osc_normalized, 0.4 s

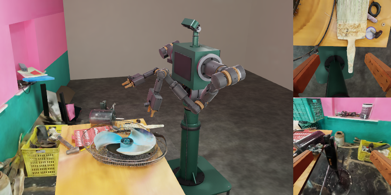R 355 -423 216, 94 1 -34, 0 -100 -3, 72. L 299 -16 142, 19 -18 -97, -5 -98 17, 57. Camera 942 1678 911, -32 -88 -34, -94 34 0

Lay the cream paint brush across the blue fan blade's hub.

[0.000, 0.000, 0.000, 0.000, 0.000, 0.000, -1.00, -0.041, -0.172, -0.258, 0.133, 0.028, -0.012, -0.56]
